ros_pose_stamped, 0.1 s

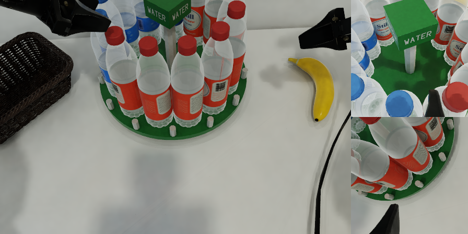R 349 -224 252, 43 52 -73, 43 -83 -34, 100. L 370 142 299, 33 -68 -65, -89 -45 1, 48. Camera -8 10 587, 54 3 -84, -1 -100 -4
right_pose: {position: {x: 0.3490, y: -0.2244, z: 0.2515}, orientation: {x: -0.916, y: -0.166, z: -0.278, w: 0.236}}
right_gripper: {position: 0.0998}
left_pose: {position: {x: 0.3698, y: 0.1424, z: 0.2994}, orientation: {x: 0.774, y: -0.477, z: 0.352, w: 0.222}}
left_gripper: {position: 0.0484}

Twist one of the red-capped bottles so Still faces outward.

left_pose: {position: {x: 0.3692, y: 0.1247, z: 0.2731}, orientation: {x: 0.755, y: -0.513, z: 0.337, w: 0.231}}
left_gripper: {position: 0.0474}
